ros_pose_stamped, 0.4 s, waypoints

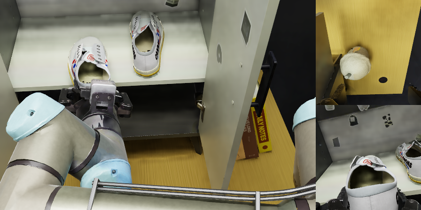R 479 27 404, 95 10 -29, 4 -97 -23, 67. L 375 412 408, 46 -1 -89, 3 100 1, 88. Camera -121 -54 1001, 67 -6 -74, -10 -100 0
right_pose: {position: {x: 0.4792, y: 0.0271, z: 0.4045}, orientation: {x: -0.802, y: 0.054, z: -0.586, w: 0.105}}
right_gripper: {position: 0.0668}
left_pose: {position: {x: 0.3748, y: 0.4124, z: 0.4081}, orientation: {x: 0.013, y: 0.971, z: -0.001, w: 0.239}}
left_gripper: {position: 0.0876}

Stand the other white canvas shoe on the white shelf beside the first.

right_pose: {position: {x: 0.6321, y: 0.0180, z: 0.3954}, orientation: {x: -0.783, y: 0.091, z: -0.611, w: 0.073}}
right_gripper: {position: 0.0271}
